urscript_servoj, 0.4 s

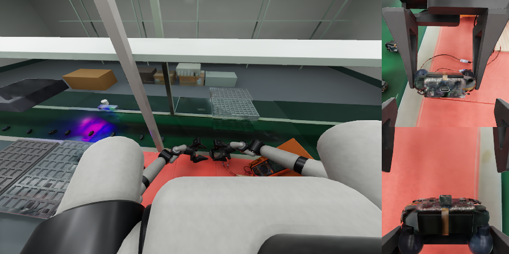R joints -11 54 -42 -104 3 2 -49, 406 -83 81, 1 71 -70, 100 1 1, 64. L joints 7 32 -25 -100 2 -9 -61, 405 -28 107, 1 -95 -31, -100 -1 1, 73. Torso joints 699. Base. Camera 62 61 694, 69 0 -72, 0 -100 0
servoj([-0.1914, 0.9415, -0.7332, -1.8151, 0.0486, 0.0382, -0.8470]) # right
rq_move(75) # right
servoj([0.1300, 0.5658, -0.4395, -1.7476, 0.0397, -0.1503, -1.0610]) # left
rq_move(47) # left
set_torso([0.699])
set_base([0.000, 0.000, 0.0000])

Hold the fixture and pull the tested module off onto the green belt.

servoj([-0.1906, 0.9411, -0.7331, -1.8175, 0.0602, 0.0358, -0.8490]) # right
rq_move(190) # right
servoj([0.1276, 0.5624, -0.4395, -1.7439, 0.0341, -0.1503, -1.0706]) # left
rq_move(44) # left
